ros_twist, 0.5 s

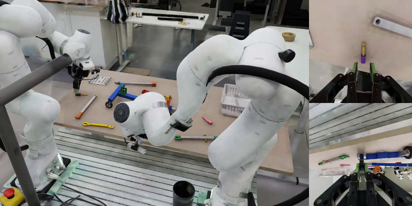R 175 -74 62, 68 -19 -70, 26 97 0, 12. L 410 469 41, -8 23 -97, -95 -31 1, 32. Camera -731 -326 829, 80 24 -55, 29 -96 0

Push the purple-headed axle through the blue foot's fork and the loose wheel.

right_twist: {linear: {x: 0.000, y: 0.000, z: 0.000}, angular: {x: 0.00, y: 0.00, z: 0.00}}
right_gripper: {position: 0.000}
left_twist: {linear: {x: -0.002, y: 0.007, z: -0.032}, angular: {x: 0.00, y: -0.01, z: 0.00}}
left_gripper: {position: 0.029}
